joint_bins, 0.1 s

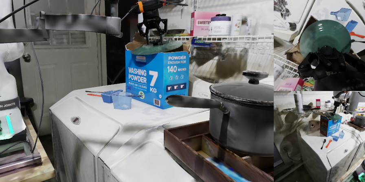R joints -40 7 25 -100 0 119 -55, 630 -174 286, 21 0 -98, -63 76 -14, 55. Camera -10 -1000 307, 53 81 -24, 84 -55 0

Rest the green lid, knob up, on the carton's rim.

128 128 128 128 128 128 128 45
